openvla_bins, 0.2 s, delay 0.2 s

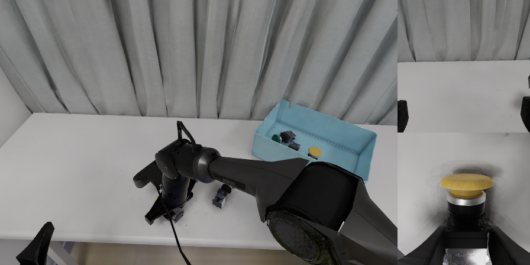R -65 199 598, -10 70 71, 66 -49 57, 37. L -295 155 371, 4 -56 83, 100 4 -3, 101. Camera 567, 2 -75 -66

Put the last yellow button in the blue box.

137 110 114 131 129 133 0 128 128 128 128 128 128 255
